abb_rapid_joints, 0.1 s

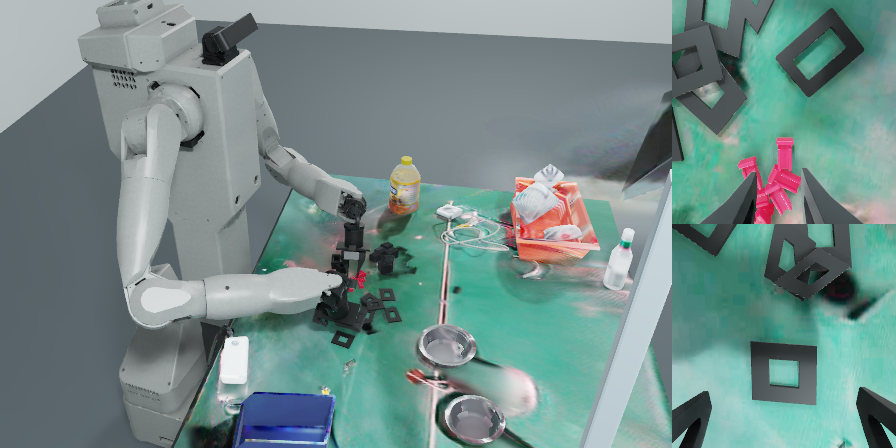R joints -20 -46 43 99 15 -30 69, 485 -184 59, 1 36 -93, 100 -2 0, 89. L joints 6 24 -32 -107 -48 50 80, 443 45 59, 8 -30 -95, -97 -23 -1, 27. Camera 905 -1469 1324, -27 78 -56, 95 32 0
T_ROB_R: MoveAbsJ [-19.7,-45.8,42.5,98.8,15.4,-30.0,69.4], vmax, fine, tool0;
T_ROB_R: g_MoveTo 89.4;
T_ROB_L: MoveAbsJ [6.2,24.3,-32.1,-106.5,-47.8,50.3,80.4], vmax, fine, tool0;
T_ROB_L: g_MoveTo 26.7;

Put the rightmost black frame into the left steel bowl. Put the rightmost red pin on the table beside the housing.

T_ROB_R: MoveAbsJ [-19.5,-45.3,42.8,98.0,15.5,-29.5,68.7], vmax, fine, tool0;
T_ROB_R: g_MoveTo 89.2;
T_ROB_L: MoveAbsJ [6.1,23.9,-32.4,-105.7,-48.1,49.3,79.9], vmax, fine, tool0;
T_ROB_L: g_MoveTo 26.3;
